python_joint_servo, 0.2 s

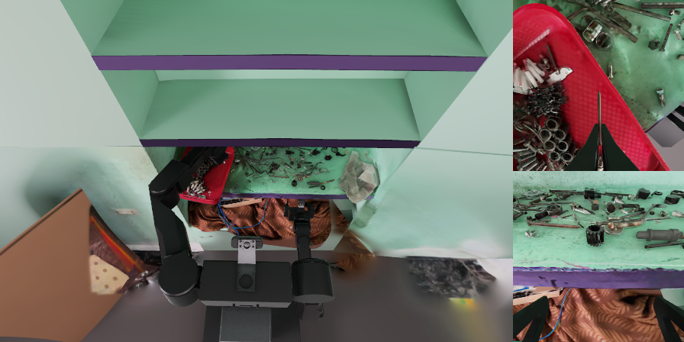R joints 4 6 0 -106 -6 -1 32, 444 -230 12, 94 1 -34, 1 -100 0, 99. L joints 80 -23 -87 48 81 -20 -72, 628 159 108, 14 -13 -98, -72 -69 -1, 3. Camera -166 -35 1258, 54 1 -84, 1 -100 0
right.servo_j([0.067, 0.098, -0.002, -1.846, -0.102, -0.012, 0.555])
right.gripper.move(0.099)
left.servo_j([1.404, -0.394, -1.518, 0.837, 1.415, -0.347, -1.257])
left.gripper.move(0.003)

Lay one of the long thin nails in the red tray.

right.gripper.move(0.100)
left.servo_j([1.340, -0.390, -1.530, 0.796, 1.396, -0.278, -1.208])
left.gripper.move(0.000)
